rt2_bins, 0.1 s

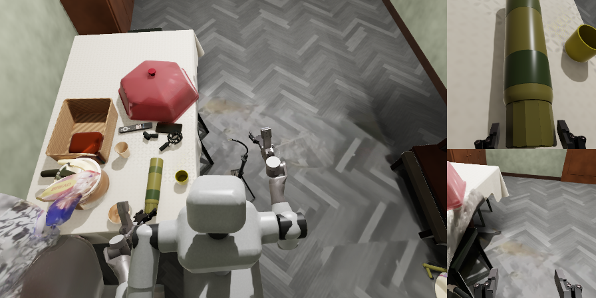R 570 -243 154, 95 13 -27, 14 -99 2, 70. L 211 346 55, 74 -26 -62, -6 -94 34, 70. Camera -185 -5 1349, 49 -3 -87, -8 -100 0

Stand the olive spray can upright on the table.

0 128 128 128 128 128 128 0 128 127 127 128 128 128 0
